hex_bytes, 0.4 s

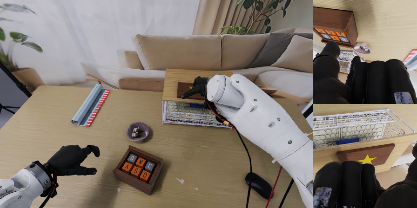R 159 489 522, -61 76 23, -53 -18 -83, 90, tips -38 -89 213, -21 -208 211, -20 -127 106, -7 -125 94, 13 -116 90. L -224 569 268, 71 71 3, -4 0 100, 41, tips -24 127 209, -5 177 205, -19 130 106, -5 129 94, 12 123 88. Camera 719, 0 72 70, 100 1 0

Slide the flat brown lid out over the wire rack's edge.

70C64D85B7F586B8DB0FA800800800800800800800800800800800800800800800800800800800800800900800800800800800800800800800800800800800800800
